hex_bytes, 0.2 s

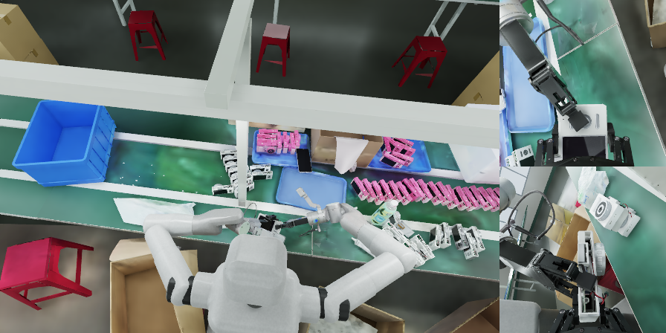R 155 1185 451, -93 34 -11, 24 83 50, 22. L 126 1184 451, 62 74 26, -33 55 -77, 59. Camera 1350, 1 84 55, 100 -2 0

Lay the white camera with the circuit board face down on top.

7FC8007EE8008008007B3800800800800800800BA8
